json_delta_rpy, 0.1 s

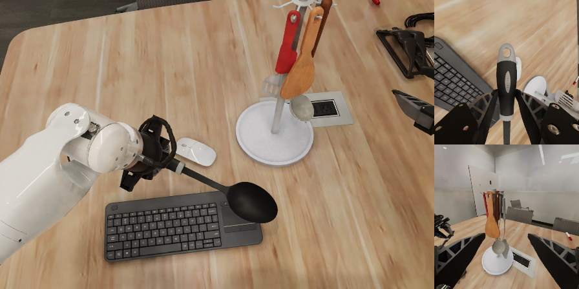R 461 -369 345, 84 51 -17, 52 -85 0, 82. L 491 73 152, 36 -34 -87, 70 -52 49, 30. Camera 95 16 800, 54 -8 -84, -14 -99 0

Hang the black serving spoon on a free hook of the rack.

{"left": {"position": {"x": 5.3, "y": -5.4, "z": 7.0}, "rotation": {"roll": 0.3, "pitch": -2.4, "yaw": -3.3}, "grip": 0.00}}
